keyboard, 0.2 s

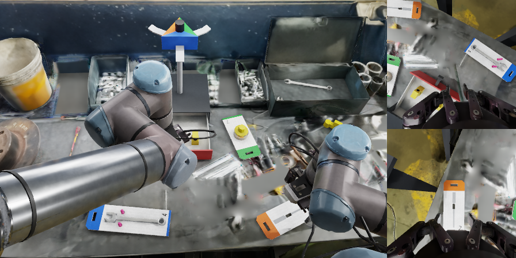R 306 805 343, -1 100 0, -45 0 90, 74. L -67 767 465, 0 100 0, -83 0 -56, 40. Camera 847, 3 81 59, 100 -3 0

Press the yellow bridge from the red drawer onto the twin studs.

L> d4 w24 e8
